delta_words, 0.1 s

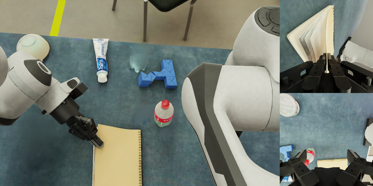R 193 708 266, -1 100 -5, -2 -5 -100, 85. L -125 937 263, 66 49 -57, 56 -83 -6, 3. Camera 1008, 0 91 41, 100 0 0

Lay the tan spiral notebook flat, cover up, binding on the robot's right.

L right 1 down 18 near 5 ccw 6 tipright 9 close 3
